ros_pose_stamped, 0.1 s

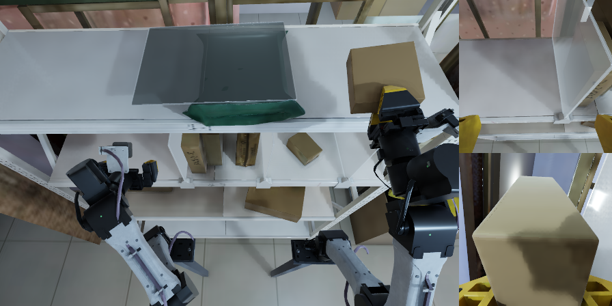R 214 -272 572, 99 3 15, 15 -20 -97, 39. L 195 324 313, 84 -1 -55, -1 -100 1, 94. Camera -127 23 961, 48 3 -87, 2 -100 -2
right_pose: {position: {x: 0.2137, y: -0.2715, z: 0.5716}, orientation: {x: -0.515, y: 0.402, z: -0.581, w: 0.487}}
right_gripper: {position: 0.0394}
left_pose: {position: {x: 0.1953, y: 0.3242, z: 0.3134}, orientation: {x: 0.880, y: -0.003, z: 0.475, w: 0.006}}
left_gripper: {position: 0.0940}

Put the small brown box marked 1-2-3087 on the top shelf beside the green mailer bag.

right_pose: {position: {x: 0.2332, y: -0.2782, z: 0.5443}, orientation: {x: -0.524, y: 0.420, z: -0.536, w: 0.511}}
right_gripper: {position: 0.0000}
left_pose: {position: {x: 0.1954, y: 0.3242, z: 0.3136}, orientation: {x: 0.880, y: -0.003, z: 0.475, w: 0.006}}
